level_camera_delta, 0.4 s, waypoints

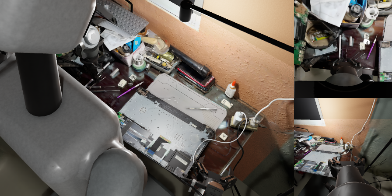R 227 943 323, 34 58 74, 91 0 -42, 89. L -237 1124 776, 0 100 0, 82 0 -57, 18. Camera 1147, 0 85 52, 100 0 0

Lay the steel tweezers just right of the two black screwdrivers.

L500509500500500500501
